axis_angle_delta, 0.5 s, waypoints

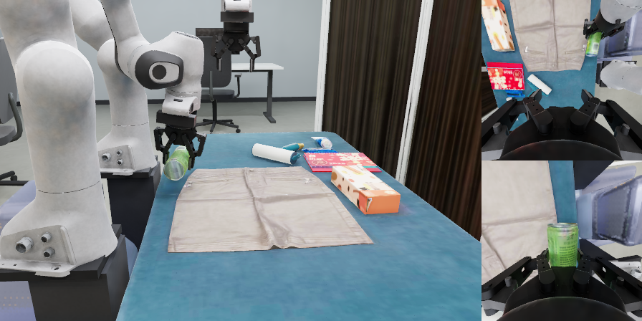R 165 58 81, -12 10 -99, -99 11 13, 54. L 325 247 308, -2 -2 -100, -100 1 2, 85. Camera 285 -919 408, 5 95 -31, 100 -5 0

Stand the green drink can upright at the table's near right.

right position: 0.0 -0.6 0.9; rotation: 0.15 0.67 -0.72 0.6; gripper: 1.4
